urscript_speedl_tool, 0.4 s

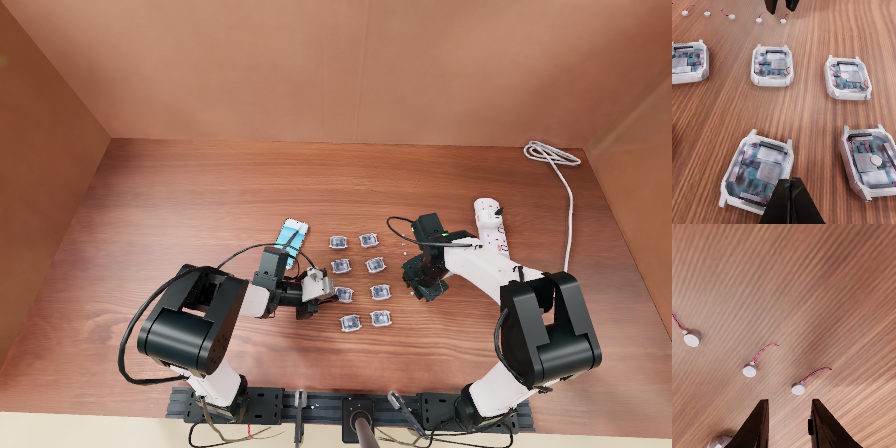R 213 829 264, -10 99 -3, 53 3 -85, 20. L 6 821 235, 87 49 6, 10 -5 -99, 0. Camera 859, 2 88 47, 100 -2 0

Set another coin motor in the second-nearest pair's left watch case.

speedl(in_tool([0.005, 0.000, 0.001, 0.00, -0.01, 0.00]), a=5) # right
rq_move(197) # right
speedl(in_tool([-0.003, -0.001, 0.001, 0.00, -0.01, -0.01]), a=5) # left
rq_move(255) # left
